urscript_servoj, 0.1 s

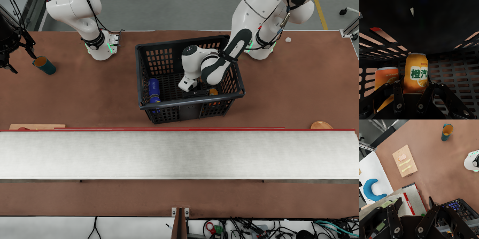R joints 11 -33 -9 -125 -9 106 117, 441 -546 485, 24 -6 -97, -89 38 -24, 81. L joints -36 27 -17 -121 47 140 -89, 394 107 49, 30 17 -94, 2 -99 -17, 67. Camera 830 11 1019, -32 -1 -95, 0 100 -1
servoj([0.1967, -0.5756, -0.1612, -2.1744, -0.1542, 1.8557, 2.0441]) # right
rq_move(23) # right
servoj([-0.6241, 0.4740, -0.3013, -2.1104, 0.8194, 2.4428, -1.5579]) # left
rq_move(63) # left

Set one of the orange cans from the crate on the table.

rq_move(24) # right
servoj([-0.5971, 0.3810, -0.3557, -2.1230, 0.7294, 2.3682, -1.4882]) # left
rq_move(179) # left
